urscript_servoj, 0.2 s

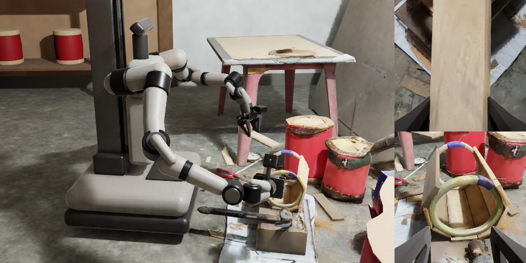R joints -12 45 -12 -73 36 -19 -78, 542 -229 286, 26 94 -20, 97 -26 0, 53. L joints -10 64 -11 -135 36 66 -31, 470 187 305, 28 -39 -88, -76 -65 5, 46. Torso joints 35. Base. Camera 444 -1591 957, -12 93 -34, 99 12 0
servoj([-0.2054, 0.7846, -0.2069, -1.2825, 0.6351, -0.3242, -1.3689]) # right
rq_move(106) # right
servoj([-0.1727, 1.1154, -0.1980, -2.3647, 0.6290, 1.1488, -0.5349]) # left
rq_move(124) # left
set_torso([0.035])
set_base([0.000, 0.000, 0.0000])

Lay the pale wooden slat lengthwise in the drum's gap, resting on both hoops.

rq_move(103) # right
servoj([-0.2819, 1.0771, -0.3127, -2.2926, 0.5195, 1.0962, -0.6395]) # left
rq_move(156) # left
set_base([0.000, 0.000, -0.0003])
